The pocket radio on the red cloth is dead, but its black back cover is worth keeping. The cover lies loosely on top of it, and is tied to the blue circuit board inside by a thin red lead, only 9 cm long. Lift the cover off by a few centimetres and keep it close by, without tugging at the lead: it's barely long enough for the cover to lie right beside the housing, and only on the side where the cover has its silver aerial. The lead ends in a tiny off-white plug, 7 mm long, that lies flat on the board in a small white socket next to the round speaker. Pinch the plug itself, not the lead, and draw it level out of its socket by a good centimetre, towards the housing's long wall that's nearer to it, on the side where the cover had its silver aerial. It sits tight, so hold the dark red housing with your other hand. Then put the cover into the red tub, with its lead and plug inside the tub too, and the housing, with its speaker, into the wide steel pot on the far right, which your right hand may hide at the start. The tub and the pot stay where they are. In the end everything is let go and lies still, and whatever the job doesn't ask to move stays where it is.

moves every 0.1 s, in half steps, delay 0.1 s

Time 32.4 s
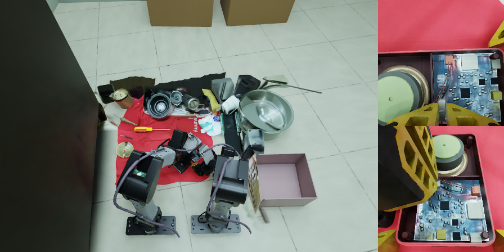C557 R507748364442559556570502571068 L499747367538585536569500428004

R505500504 L502498503
R504500502 L502498503
R504500502 L502498503
R504498502 L502498503
L502498503
L502498503
L502498503
L502498503
hold
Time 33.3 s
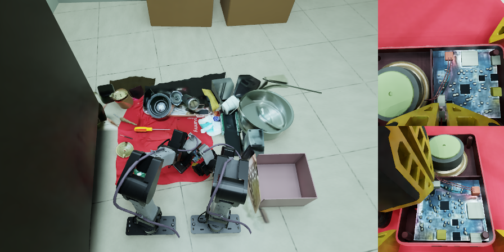C557 R507748364442559556571502571068 L498747366538585536569500428004

hold
hold
hold
hold
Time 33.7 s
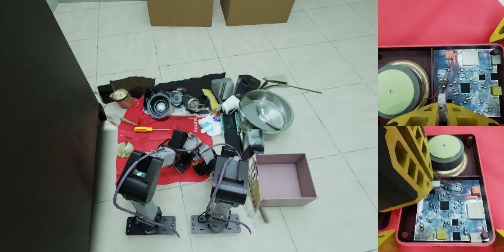C557 R507748364443560557571502570068 L499747367539585536569500428004

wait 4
L499500498
L498498497
L497486495
L495472496
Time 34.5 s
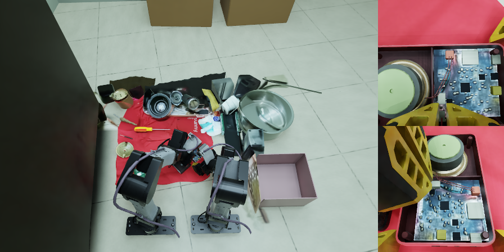C557 R508748364443560557572502570068 L499747367539585536569500428004

L485470488
L477470489
L472482489506500499500
R500504500 L469494484
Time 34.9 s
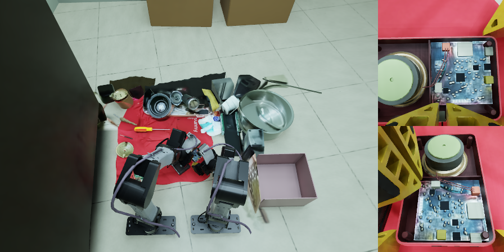C557 R507747364441558556571503571068 L497744365539586535569498428004

R506508501 L466494486504484502521
R508510502499502494490 L460490489502468503521
R492504495 L465476505501456502520
R486502492499492506490 L468464517501450497510
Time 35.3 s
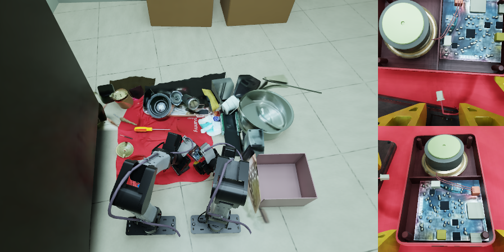C557 R510748366446560559573500568068 L491745361533587535575499433026

R485504491499492506490 L465470519493448497511
R485502491499494506490 L463470523490448495507
R485502491499494506519 L464462534490448495510
R488502491498494504519 L467458542492448495507
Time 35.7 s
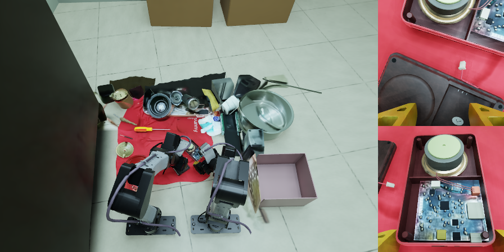C557 R509748366446560559573500568071 L485745359522592532589495454041

R490502492498496504512 L469464541490448495510
R494504494 L465472535488448496507
R495504496493498497500 L465474535488450496510
R494504499490500492500 L470472535491454496507
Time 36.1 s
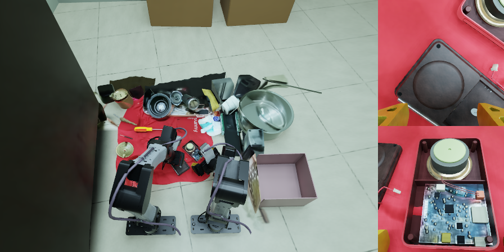C557 R508748365443559557572502569086 L478743360514596524597491479054

R496500505493500488500 L479474534498464497500
R501494513495502484500 L488476533498462497507
R503494517491504482500 L493480530494458499507
R503494517490504480500 L495480534493450500510
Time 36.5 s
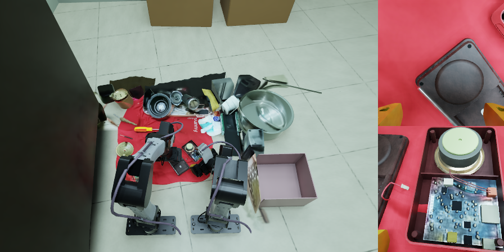C557 R506749364444565551571505571086 L475742361509598517600491499064

R504494518490506480500 L497480533493446500507
R504494518491506477500 L498480532493446500510
R504494518489506479500 L498482532494444501507
R506494517489508479500 L498484532492444502510
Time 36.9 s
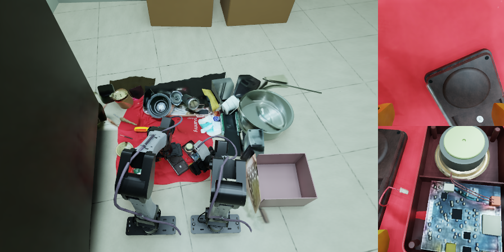C557 R505750365449574545570504572086 L473742362504600508597494524077

R506494517489508479500 L500484531492444502507
R506494517489510479500 L503486531492446502510
R506492517489508479500 L503486531494446501507
R509494515493510485500 L503486528500460500500
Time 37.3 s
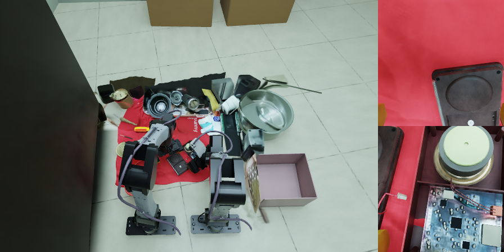C557 R504750366456581539570503572086 L472741363500600497587501548090

R511496514498508489500 L502486527504474500500
R511500507498508492500 L504486526509486499500
R509500504497506495500 L504488526509492499500
R508500505498506497500 L505488523509496499500
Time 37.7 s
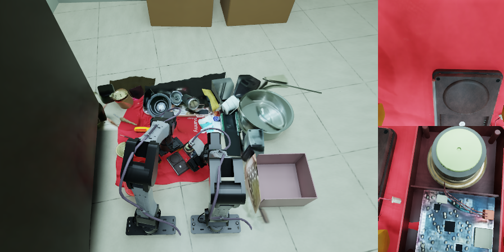C557 R504749367460583538571502571086 L472741364499600494581504559091

R506500506500506496500 L503488524509496499500
R505500504500504496500 L503492520507498500500
R504500502 L501494513
R504498502 L501498506
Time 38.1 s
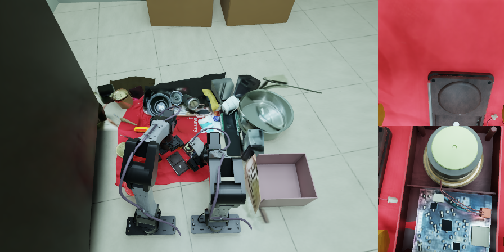C557 R505749368462584538572501570086 L472740366500600497580502560091

L500500504
hold
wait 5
R500500500501500502493
R498500501501500502493
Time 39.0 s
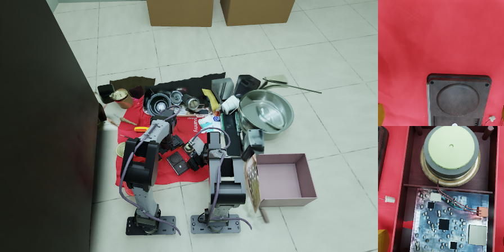C557 R505749368463585538572501569084 L472740366499600497580502560091

R500500500501500502486
R500500500501500502486
R498500501501500502486
R497500499500500500486
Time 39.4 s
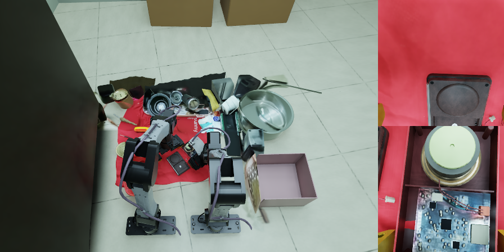C557 R505749368463585538572501569070 L472740366499600497580502560091

R497500499500500500493
R500500500500500500493
R501486502500502500493
R504474502501504502490
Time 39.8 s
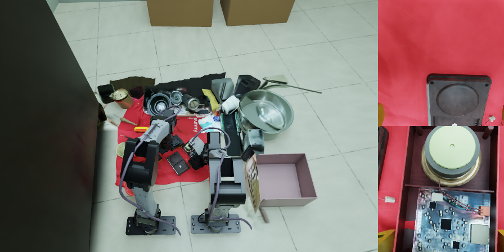C557 R505749368463585538572501569070 L472740366499600497580502560091

R516462511501518502490
R527454521506530501490
R537450534508540502490 L514512503500506500500
R547450534508546502490 L528522507500512500500
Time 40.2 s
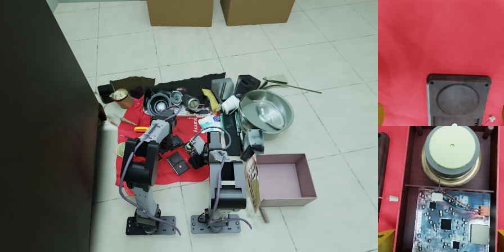C557 R506746368465585540577502564070 L472740367499600498580502560091

R537464526506536501490 L527520502499512498500
R536464525504534500490 L517518497497508499500
R535464526506534499490 L508516498
R537462526506534499490 L507518496
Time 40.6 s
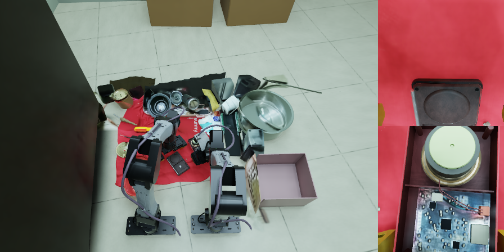C557 R511743370471584546587503550070 L475743368499600498582502558091

R528466523506526499490 L504522491
R522474517506516499490 L504524488
R515478512505510497490 L502526485496504500500
R514480510505506497490 L501530478493504500500
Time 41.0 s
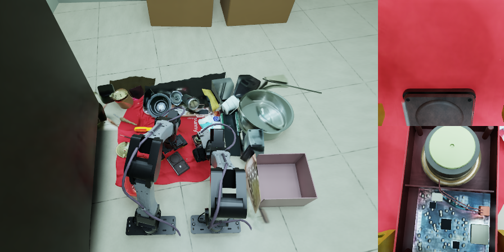C557 R514741372476584549591503540070 L476745370500600501582500557091

R512480512505506497490 L500532474491504501500
R512480512505504497490 L499534472491504501500
R509482511506504499490 L499528472491504501500
R507488507 L499522472491504501500
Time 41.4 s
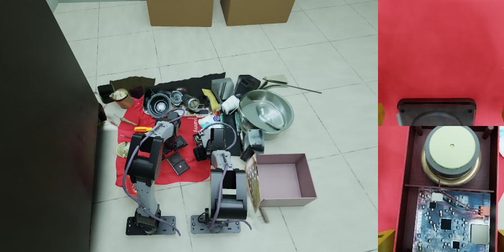C557 R515739373477583551592501539070 L476748370500600501582500557091

R504496502 L500516474493502500500
L501516476493502500500
L500514474493502500500
L501514476493502500500
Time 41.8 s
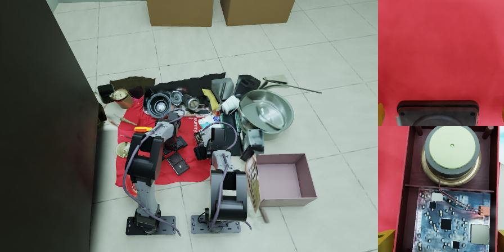C557 R516738373478583552593501538070 L476748370500600500582500557091

L502510480494502501500
L503504489
L501502494
L500502496
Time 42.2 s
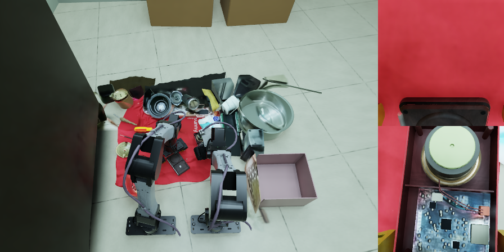C557 R516738373478583552593501538070 L476750368499600498583502556091

L500502496
L500502496
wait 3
R516478511502510499490 L500500500500500500493
R534456521503520501490 L500500500500500500493
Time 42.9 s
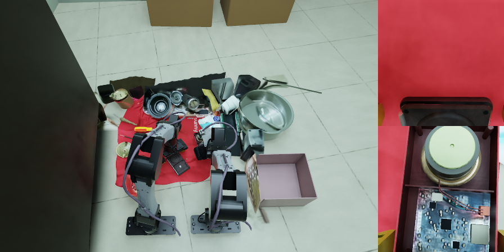C557 R516738373478583552593501537070 L476750367499600498583502556090

R540448527504524500490 L500500500500500500486
R545442531504528500490 L500500500500500500486
R547444527503532501490 L500500500500500500486
R545450524503530501490 L500500500500500500486
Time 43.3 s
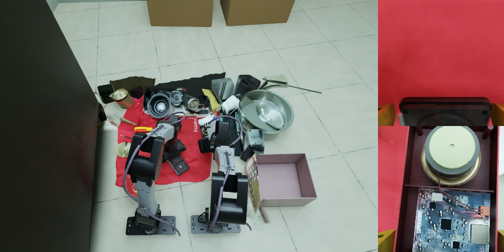C557 R522729378484582556596500526070 L476750367499600498583502556071

R549450526503532501490 L500500500500500500486
R555450527502534499490 L500500500500500500486
R552456527502532499490 L500500500500500500493
R558466533500530500490 L500500500500500500493
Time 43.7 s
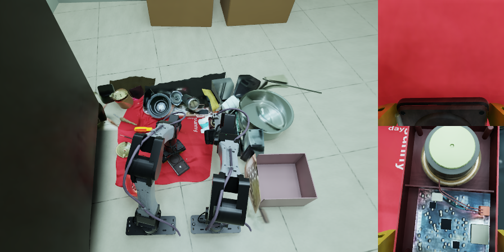C557 R529721382492580559599500513070 L476750367499600498583502556068

R565480533496530500490 L500500500500500500493
R563492534496528500490
R566500535496524500490
R570508537494522501490
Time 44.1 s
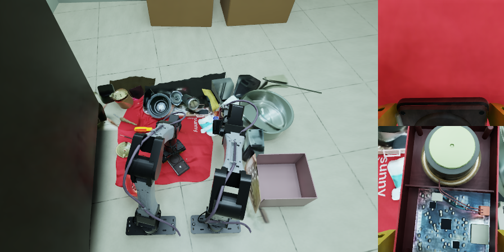C557 R540713389502578563600500496070 L476750367499600498583502556068

R570512537493520500490
R571516539493518500490 L500478500
R572518540493518500490 L500458500
R569520540494518501490 L502442508
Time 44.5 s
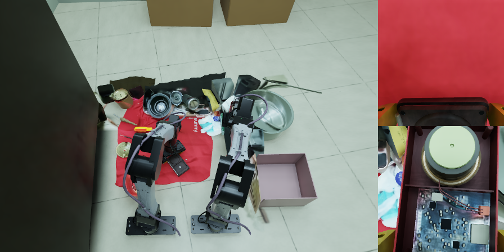C557 R552711396509578562599500486070 L475750366499600495583504556068

R568522538494518501490 L504422526512500497490
R571522539494518501490 L506408532516500495490
R568522538494518501490 L504406533517500494490
R571524539493518500490 L498410527518508496490
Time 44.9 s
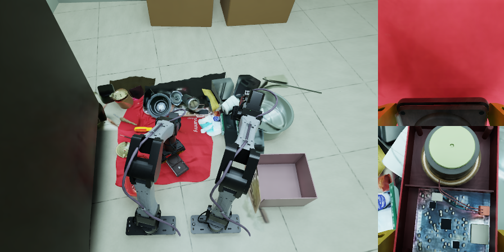C557 R564712403514578561597501477070 L475743364498600491583507556068

R572524540493520500490 L491412520518514496490
R571526539493518500490 L486414516520518497490
R572526538494520501490 L479414515522524498490
R574526539494520501490 L472414512522530498490
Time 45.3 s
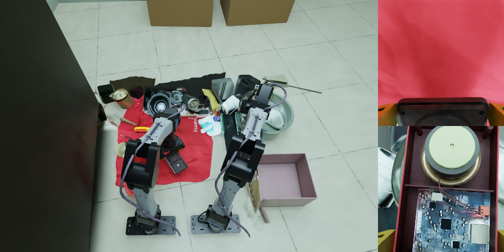C557 R575712411519578560595501469070 L475734363498600493587505550068

R571526539494520501490 L466418509521530499490
R572528538494520501490 L465418508522534501490
R574530539494520501490 L464418506521536504490
R572530538494520501490 L464420506521536504490
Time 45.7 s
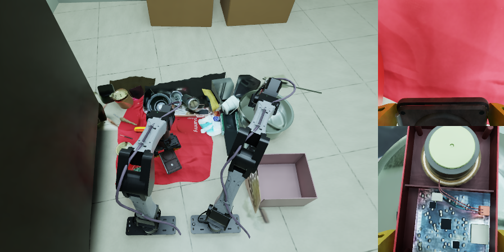C557 R587712418524578557592501460070 L471725361499600497593502536068

R549530522494514501490 L453420501523536502490
R523530507493508500490 L441422492523538502490
R506528499493504500490 L429430480523532502490
R503526501494504501490 L424444472521526504490
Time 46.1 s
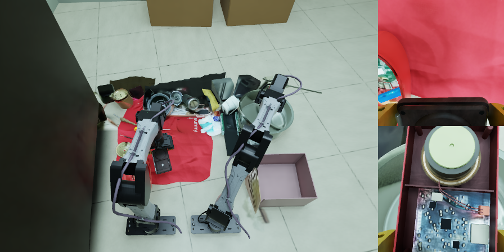C557 R594712421527578556589501455070 L464717358499600503598501521068

R503528501494504501490 L444464474514518503490
R503526501494502501490 L447480467508516502490
R500526500494502501490 L448486466508512502490
R499520498 L447484467510510501490
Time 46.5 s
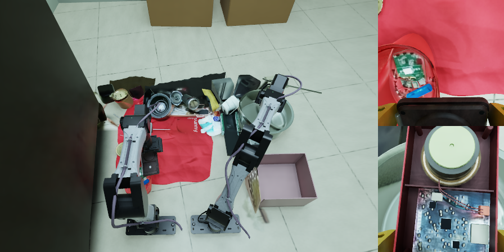C557 R595714421528579555589501454070 L453712354498600509599501513068

R498508501 L467482478510510501490
L475484482509510499490
L478486483508508498490
L475486482508504498490
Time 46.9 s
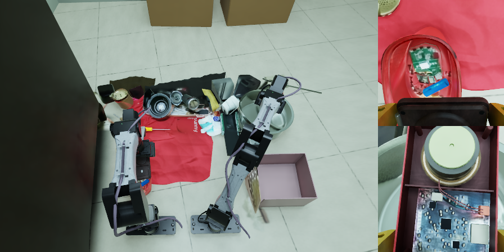C557 R595716421528580553588500453070 L447712350497599510599502510068

L479484485508504498490
L484486486508504498490
L487486487509504499490
L487486487509504499490
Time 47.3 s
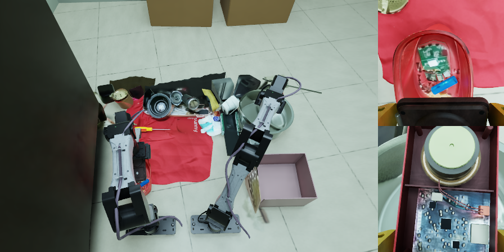C557 R595716421528580553588500453070 L443712348498599511600501509068

L487486487509504499490
L489486490508502498490
L494488494506502499490
L498488497506502499490
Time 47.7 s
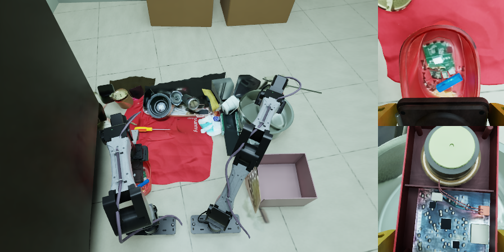C557 R595716421528580553588500453070 L441711346498599512600501508068

L501488497506500499490
L501488497506500499490
L501488497506498499490
L501488497506498499490
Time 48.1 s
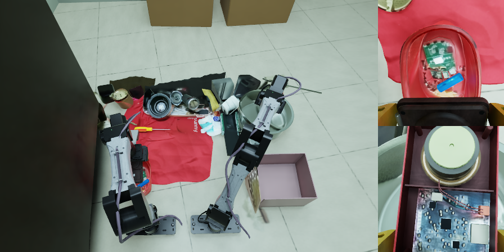C557 R595716421528580553588500453070 L441711346498599512600501507068

L501490497
L502494499
L500496500
hold
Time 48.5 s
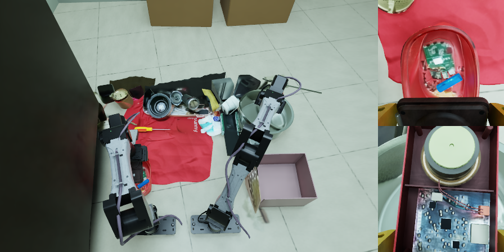C557 R595716421528580553588500453070 L441710346498599515600501507068

hold
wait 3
R500530500498500501490 L499514503514500501490
R501560502495500503490 L499528506527500502490
R500568500492500502490 L501526502524502501490
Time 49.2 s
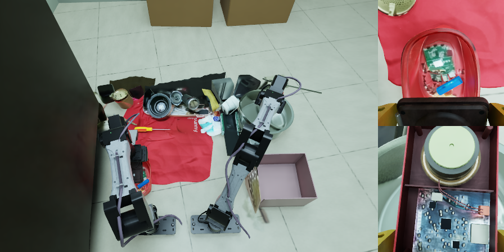C557 R596716422529579554588500453070 L440711346498598520600501508068

R495596491487500506490 L504530500526502500490
R496608490487500506490 L503536505531502500490
R496590490489500505490 L504532500523502500490
R495594489487500506490 L507534500525502499490
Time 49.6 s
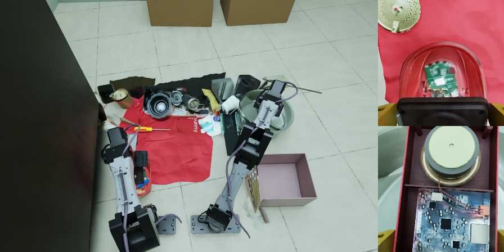C557 R596724423528580553588500453070 L440715347496594535600501509068

R496592490489500505490 L503536505529502501490
R495584489490500504490 L506532501525502499490
R493580485489500505490 L507534500521504499490
R493570485490500504490 L507536503520504497490
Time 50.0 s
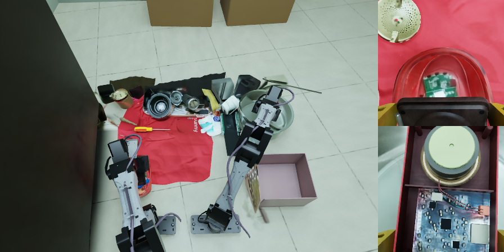C557 R596736423527582550588500453070 L440721347494587549600502509068

R494552487494500501490 L506530501512502497490
R493550485494500501490 L507526500505502497490
R495550484492500502490 L505522504504502500490
R495552484492500502490 L504524502
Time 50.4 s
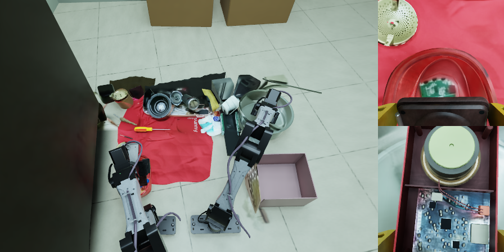C557 R596742423526583549588500453070 L440726347495582557600501508068

R493550485492500502490 L503520501
R493540485494500501490 L503518501503502498490
R493530485 L502518503
R493526485 L502520503
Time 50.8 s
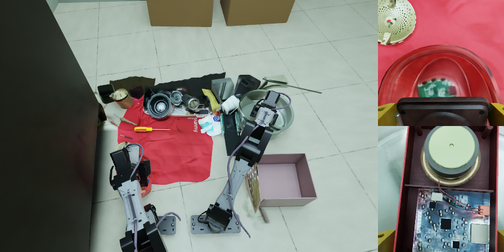C557 R596745423526584548588500453070 L441728347495581558600500508068

R493526485495500503490 L502520503
R495526484494500501490 L501518502
R494520487 L503514501
R498510492 L503512501
